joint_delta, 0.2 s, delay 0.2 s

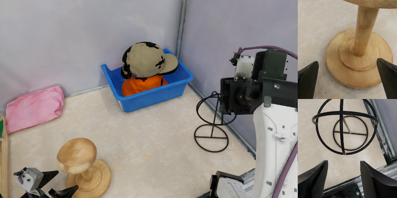R joints -41 47 68 -66 -13 -13, 172 -415 279, 67 -28 -69, -38 -92 0, 50. L joints -12 88 5 72 44 5, 261 133 90, 55 -83 -13, -83 -55 4, 90. Camera -114 -7 736, 65 -30 -70, -42 -91 -1

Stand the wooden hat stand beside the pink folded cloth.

R501499513498494494499 L482482508474550523500
